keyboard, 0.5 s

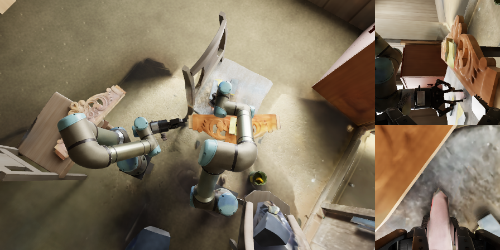R 208 1511 485, -1 100 -1, -59 0 81, 32. L -10 1391 340, 97 14 21, -13 99 -3, 87. Camera 1529, 0 97 22, 100 0 0

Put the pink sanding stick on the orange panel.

R> d13 r34 s5 x32
